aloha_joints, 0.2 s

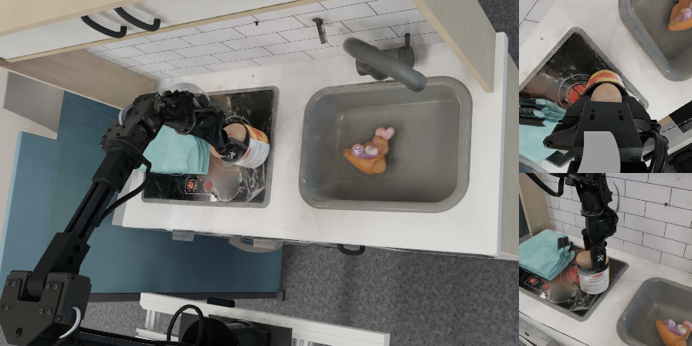R joints 4 12 17 1 62 46, 314 11 129, -2 0 -100, -68 -73 1, 38. Camera 146 -501 770, 14 57 -81, 9 -82 -56
[0.063, 0.204, 0.301, 0.018, 1.074, 0.797, 0.78]

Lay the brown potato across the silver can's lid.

[0.064, 0.204, 0.301, 0.018, 1.074, 0.797, 1.00]
